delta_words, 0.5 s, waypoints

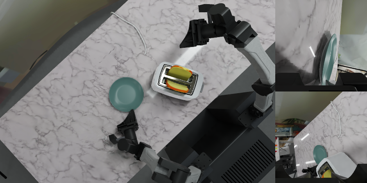R 187 1029 251, -78 63 4, 61 74 29, 47. L -38 1296 -33, -26 38 89, -13 -92 36, 23. Camera 1320, -1 100 6, 100 1 0

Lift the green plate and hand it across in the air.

R up 1 tipaway 0 close 1 L left 11 down 4 away 19 ccw 1 open 1
